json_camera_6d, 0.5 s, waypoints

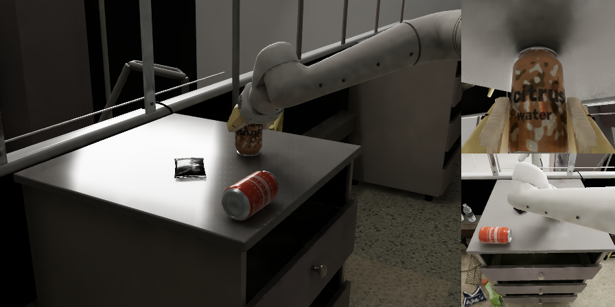R 43 -63 1306, -20 35 91, -96 8 -25, 66. Camera 448, 0 -94 -34
{"arm": {"position": [0.043, -0.063, 1.306], "rotation": [0.164, 0.932, -0.323, -0.965, 0.084, -0.249], "gripper": 0.066}}

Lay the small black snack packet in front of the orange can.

{"arm": {"position": [0.043, -0.083, 1.273], "rotation": [0.164, 0.932, -0.322, -0.965, 0.084, -0.248], "gripper": 0.106}}
